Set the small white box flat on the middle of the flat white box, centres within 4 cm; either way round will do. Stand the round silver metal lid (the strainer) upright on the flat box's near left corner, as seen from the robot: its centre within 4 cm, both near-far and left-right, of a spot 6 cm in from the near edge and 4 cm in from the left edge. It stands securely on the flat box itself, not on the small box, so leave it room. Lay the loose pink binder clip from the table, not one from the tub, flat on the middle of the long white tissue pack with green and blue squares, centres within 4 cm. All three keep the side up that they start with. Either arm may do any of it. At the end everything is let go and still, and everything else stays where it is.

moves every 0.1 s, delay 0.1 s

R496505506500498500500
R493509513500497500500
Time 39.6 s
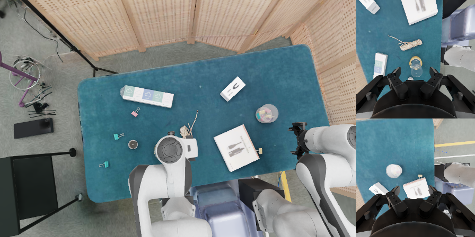C584 R619717249500600499506499400085e625633131 L494719241501600498508498400085e501633124

R485519526500493500500
R478529537499489500500
R469540550497486500500
R464547559496484500500
R461550565496483500500
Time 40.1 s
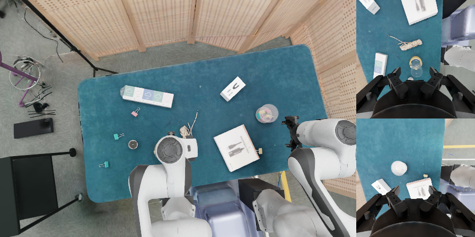C584 R614723258500600503515503401085e625630141 L494719241501600498508498400085e501633124

R461552568496483500500
R461552569496483500500
R461551569496483500500
R461550569497482500500
R462549569497482500500
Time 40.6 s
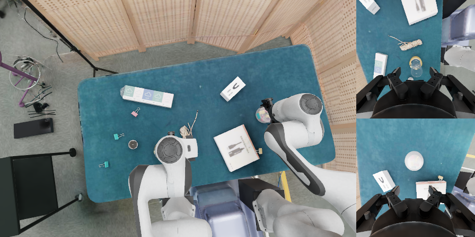C584 R601739281500600502536502407085e621626173 L494719241501600498508498400085e501633124

R462549569498482500500
R463550569498483499500
R463550569498482499500
R464551569499482499500
R466548566499483499500
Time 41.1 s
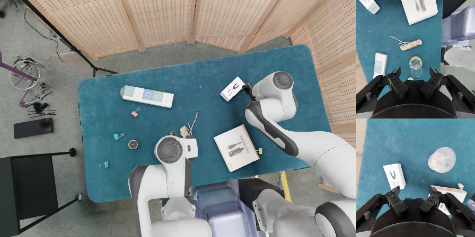C584 R586756306499600500556501417085e615636204 L494719241501600498508498400085e501633124

R469546562499484498500
R476538551499487498500
R481530540499490498500
R489519525499493498500
R495511514499495498500
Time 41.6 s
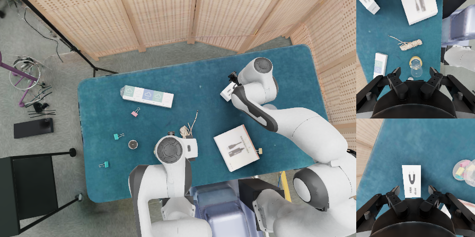C584 R578768322498600501567502426085e610648221 L494719241501600498508498400085e501633124

R498505506498497498500
R500503502498498498500
R500503501498498498500
R500504500498498498500
R501505500498498498500
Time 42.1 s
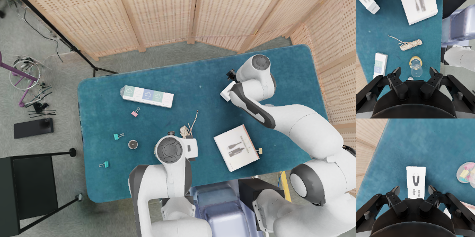C584 R577769325498600501568502427085e610651224 L494719241501600498508498400085e501633124

R501505499498498498500
R501505500498498498500
R500505500498498498500
R500505500498498498500
R500505500499498498500
R500505500499498498500
R501506500499498498500
R501506500499498498500
R501506500499498498500
R501506500499498498500
R501506500499498498500
R500505500
R499504500
R499502501
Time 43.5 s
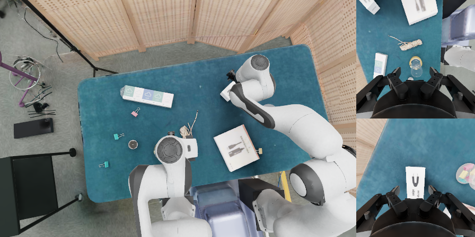C584 R577770325500600501569501427085e610651224 L494719241501600498508498400085e501633124

hold
hold
hold
hold
hold
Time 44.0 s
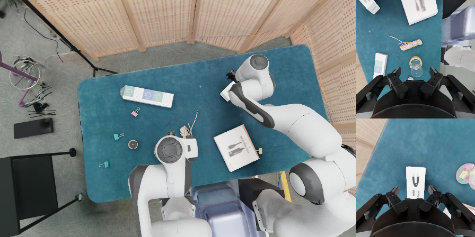C584 R577770325500600500569500428085e609651224 L494719241501600498508498400085e501633124

hold
hold
R500509498
R499516496
R499524496
R499527498
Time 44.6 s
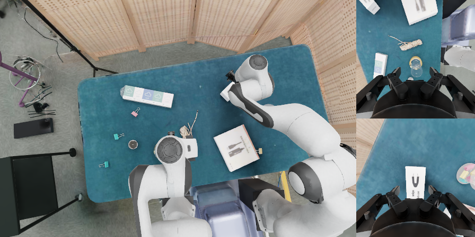C584 R577772324500600499569499428085e609652225 L494719241501600498508498400085e501633124

R499526499
R500521500
R500513501
R500509502
R500507502
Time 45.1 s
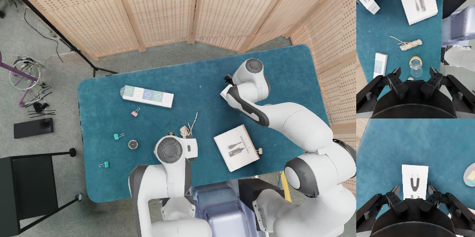C584 R577781323500600498570498428085e608656228 L494719241501600498508498400085e501633124

R500508502
R501509502
R501510502
R501509502
R501506503
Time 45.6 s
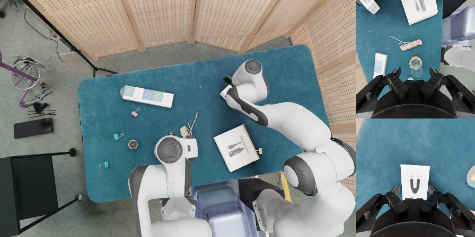C584 R577784323500600498570498428085e608657229 L494719241501600498508498400085e501633124

R501503503
R501501503502502500460
R501500503502502500460
R501500503502502500460
R501500503502502500460
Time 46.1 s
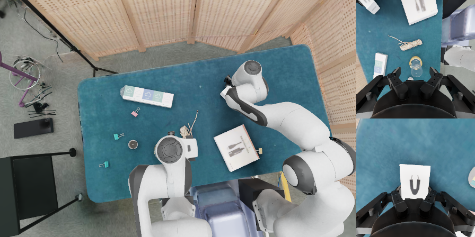C584 R577785323500600498570499429061e608658230 L494719241501600498508498400085e501633124

R501502502502502500460
R501502502502502500460
R501501502502502500460
R501501502
R501501502
R501501501
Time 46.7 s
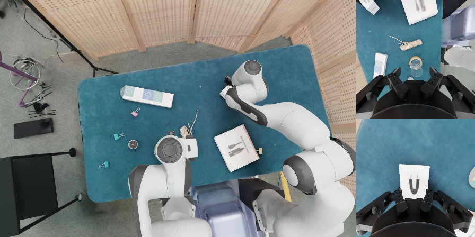C584 R577784323500600499570499428055e608658230 L494719241501600498508498400085e501633124

R502501500
R502502499
R502502499
R502502499
R502502498
R502502498
R502502498
R502502498
R502502498
R502491498
R502480498
R502461492
R502442486
R503443470499502500490
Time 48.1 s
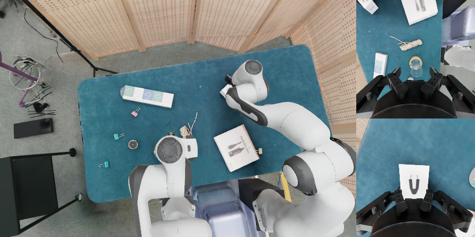C584 R577782325500600501569501427055e608656228 L494719241501600498508498400085e501633124

R504452453498504500490
R504466440497506500490
R504480432497506500490
R504487431498506501490
R503490433499507501490
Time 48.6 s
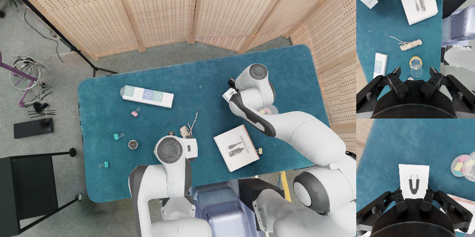C584 R577770314501600501565500424055e610645218 L494719241501600498508498400085e501633124

R503490446499505502490
R503489447499505502490
R503488447499506502490
R502488443499507502490
R500488451499506502490
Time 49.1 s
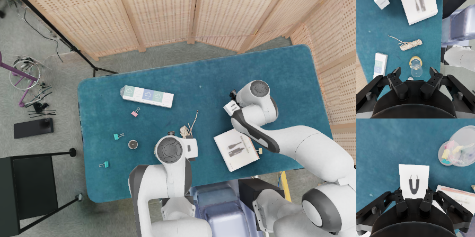C584 R578770297502600500560499420055e611638208 L494719241501600498508498400085e501633124

R500488448499506502490
R500488446500506503490
R501489442500507503490
R501489450499506503490
R501489448499506502490
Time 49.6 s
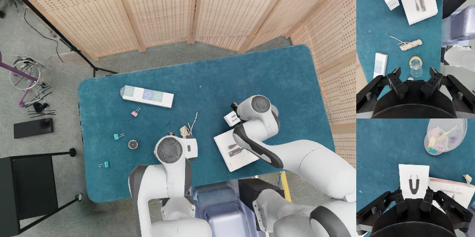C584 R579770280502600500554499416055e612632198 L494719241501600498508498400085e501633124

R501489447499506502490
R501489443500507502490
R501490451500506502490
R502490449500506502490
R502490448500506502490
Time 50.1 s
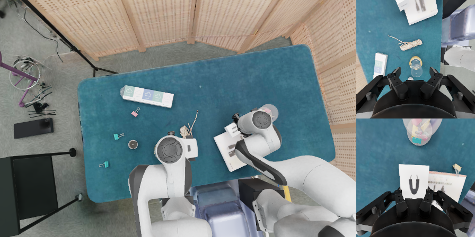C584 R579770267502600500549499413055e614629189 L494719241501600498508498400085e501633124

R502490445500507502490
R502490453500506502490
R503497458500505502490
R503502464500504502490
R503507468500504502490
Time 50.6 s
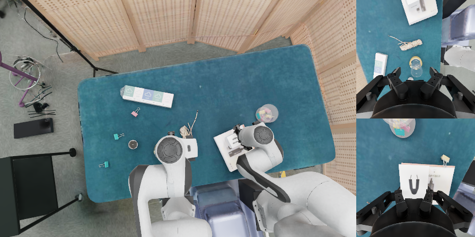C584 R579770253502600500544499410055e615627180 L494719241501600498508498400085e501633124

R502508472500504502490
R501504478500503502490
R500504484
R500504489
R499505491
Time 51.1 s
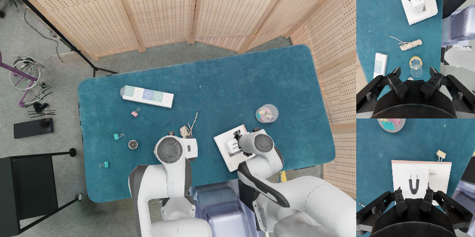C584 R580774247501600500542500409055e615626178 L494719241501600498508498400085e501633124

R499507492
R499509492
R499511492
R499511492
R499509493
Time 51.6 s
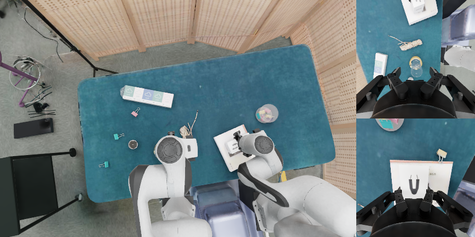C584 R580776246500600501541501409055e615627180 L494719241501600498508498400085e501633124

R499506494
R499503494
R499502494
R499502494
R499502494
R499502494
R500502494
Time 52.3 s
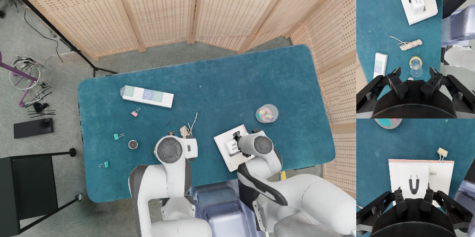C584 R579777246500600501541501409055e614627181 L494719241501600498508498400085e501633124

R501502495
R502502496
R503502497
R503502497
R503501498
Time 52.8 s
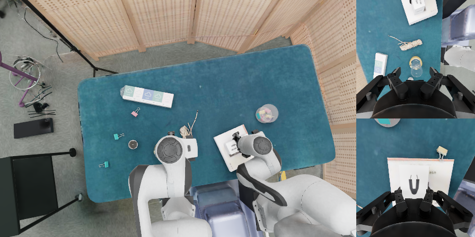C584 R579777245500600501541501409055e614627181 L494719241501600498508498400085e501633124

R503501498
R503501499
R502501499
R502501499
R502501499
R502501499
R502501499
R502501499
R502500499
R502500499500499500530 L494504506500498500500
R502500499500499499530 L488508512500495500500
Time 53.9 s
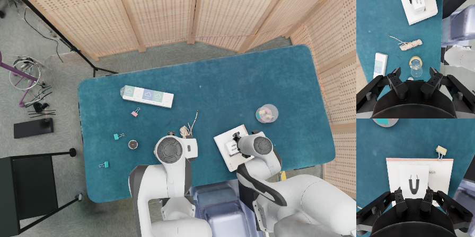C584 R579777245500600500540500408055e614627181 L494719241501600498508498400085e501633125

R502500499500499499530 L474517525500490500495
R501500500500499500522 L463526537499486500495
R499489503500499500509 L452538548498481501491
R498478505 L445546555497479501500
R498458505 L441552559496478501492
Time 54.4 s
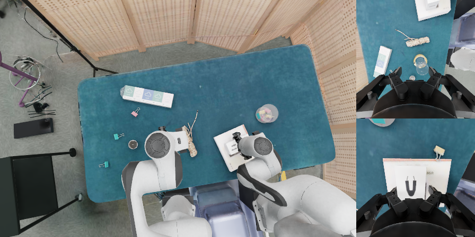C584 R580778243500600499540499408085e615627180 L485724249502600503522502402078e501630134

R498438506 L439555559495478502500
R508423508 L440559557495478502491
R519415508503498501500 L441561555496478502495
R540426508504499501500 L442564551496478502491
R558440509503499501500 L443566547497477502500
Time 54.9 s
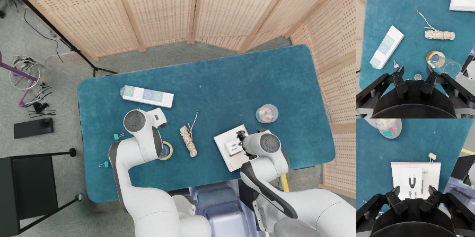C584 R583762245501600497540497408085e620625165 L465742268501600502548501412067e495626165

R570456508503499501500 L445568545498477501491
R577467507 L446570544498477501500
R579472505 L451567542499478500493
R578473505502498499500 L455564541499479499500
R574472504502498498500 L464553535500483499500
